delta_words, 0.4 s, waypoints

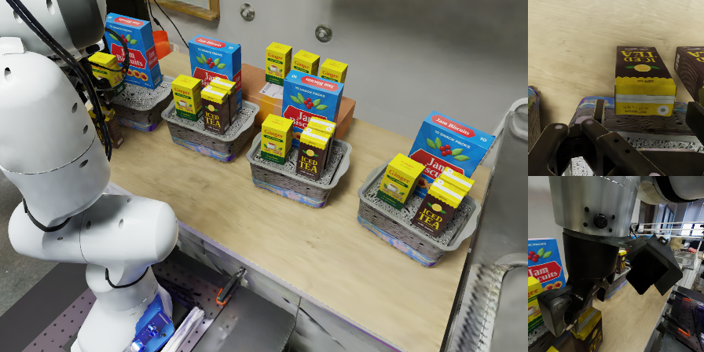R -447 637 848, 6 98 18, -95 1 30, 78. Camera 790, 2 73 68, 100 -2 0

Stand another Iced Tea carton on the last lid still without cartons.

R left 4 down 48 away 2 tipaway 0 open 1
